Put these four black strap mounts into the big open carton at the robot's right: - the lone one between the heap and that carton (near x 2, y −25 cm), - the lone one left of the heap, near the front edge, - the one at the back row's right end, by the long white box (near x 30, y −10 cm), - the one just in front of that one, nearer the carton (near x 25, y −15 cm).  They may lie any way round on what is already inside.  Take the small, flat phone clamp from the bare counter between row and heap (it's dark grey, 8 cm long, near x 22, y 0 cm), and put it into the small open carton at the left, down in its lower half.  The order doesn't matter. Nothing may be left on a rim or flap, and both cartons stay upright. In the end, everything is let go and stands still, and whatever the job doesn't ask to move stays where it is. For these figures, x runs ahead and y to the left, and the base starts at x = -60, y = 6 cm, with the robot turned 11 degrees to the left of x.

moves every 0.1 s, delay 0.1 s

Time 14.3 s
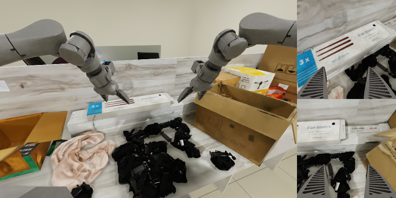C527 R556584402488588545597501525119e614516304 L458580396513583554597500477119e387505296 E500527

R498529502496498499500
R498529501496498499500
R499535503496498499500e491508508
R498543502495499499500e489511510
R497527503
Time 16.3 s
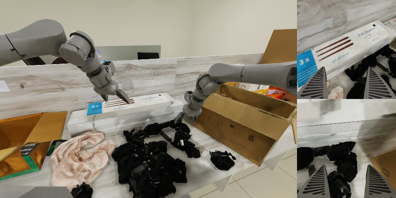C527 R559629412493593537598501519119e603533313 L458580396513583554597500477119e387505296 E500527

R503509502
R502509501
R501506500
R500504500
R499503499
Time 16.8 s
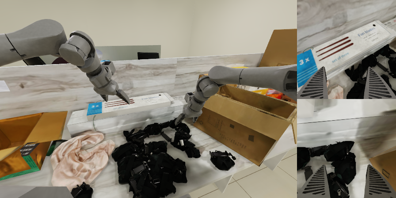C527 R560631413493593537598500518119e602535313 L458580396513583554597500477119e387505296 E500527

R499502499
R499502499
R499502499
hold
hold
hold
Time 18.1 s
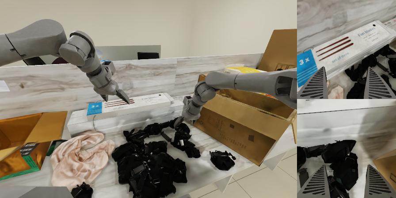C527 R559639415492593537598501519119e600539315 L458580396513583554597500477119e387505296 E500527

R501512500500500499460
R501506499500500499460
R502503500500500499460
R503503500500500499460
R503502500500500500460
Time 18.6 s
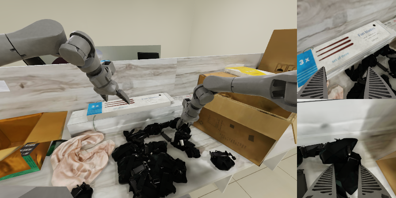C527 R559642415493593536598500519067e598541315 L458580396513583554597500477119e386505296 E500527

R502502499500500500460
R502502499500500500460
R502502499500500500460
R502493497
R502485495
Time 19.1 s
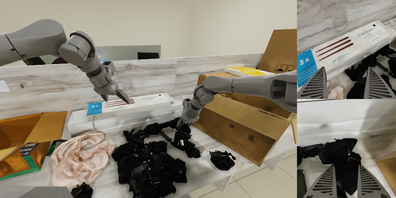C527 R559643415493593537598500519066e599540315 L458580396513583554597500477119e386505296 E500527

R498471492
R494460492
R490452491e511487496
R489451490e510488496
R491460488
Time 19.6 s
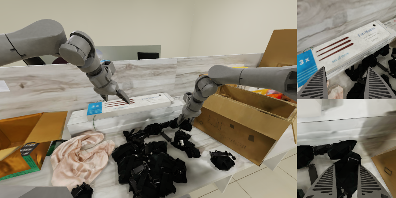C527 R557628410493593536598500519066e603535313 L458580396513583554597500477119e387505296 E500527

R492464490
R494475497
R497487501
R498494502
R498494502
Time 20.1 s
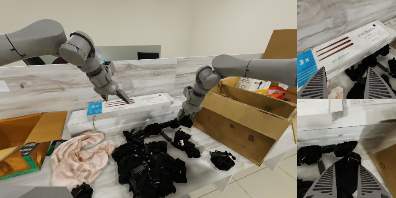C527 R555619406493593536598500519066e606532312 L458580396513583554597500477119e387505296 E500527

R497494502
R497494502
R498496501
R499498501
hold
hold
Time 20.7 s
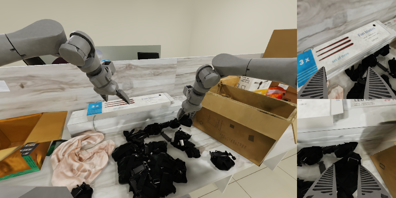C527 R554617406493593537598500519066e606531311 L458580396513583554597500477119e387505296 E500527

hold
R503486498501501500490
R506473496503502500490
R511456496505502500490
R515447495506502501490
R517441495506503501490
R517441493506503500490e519471481
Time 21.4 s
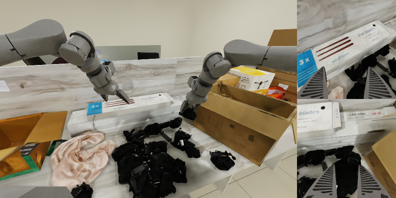C527 R558600403493591542599500517066e612525306 L458580396513583554597500477119e387505296 E500527

R518441494507502500490e517470480
R519438496508502500490
R527443498507503500490
R533449499506502500490
R542456504507501501490
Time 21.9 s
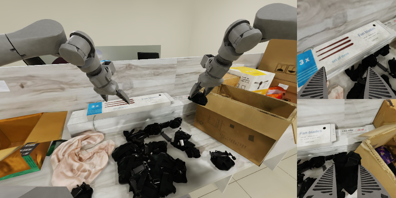C527 R568572400495586551599498513066e620514297 L458580396513583554597500477119e387505296 E500527

R549464507506501501490e514490476
R548479508505501501490e511493480
R542483510505500501490
R538490509503499501490
R526496505
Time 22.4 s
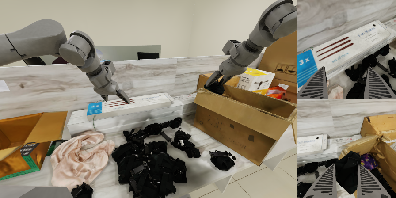C527 R586559403493581559599499513065e624512288 L458580396513583554597500477119e387505296 E500527

R526503504500500500490
R532504507501500500490
R539505508501500501490
R526506505
R525510503
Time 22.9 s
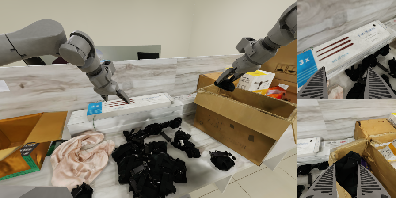C527 R603556407492578562599499514065e626513286 L458580396513583554597500477119e386505296 E500527

R530513505499499500490e502500496
R537516505e502500496
R524505505
R519512504498499500490
R523525501495498499490
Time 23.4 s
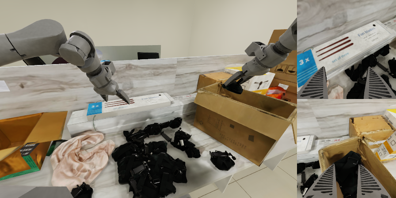C527 R615561408490579560599500516065e626514285 L458580396513583554597500477119e386505296 E500527

R526532500494499499490
R516523500496499499490
R512526498495499498490
R511534497494499498490
R513541495492499498490e495499509
